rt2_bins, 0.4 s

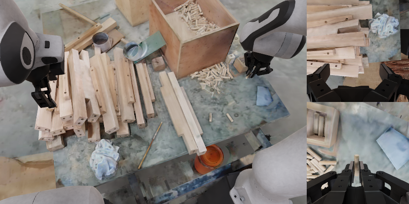R 437 -434 83, -3 8 -100, -89 -46 0, 8. L 337 299 315, 2 1 -100, -100 1 -2, 85. Camera -67 72 882, 48 -8 -87, -18 -98 -1

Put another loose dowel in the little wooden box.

0 189 107 123 129 128 88 254 128 128 128 128 128 128 0
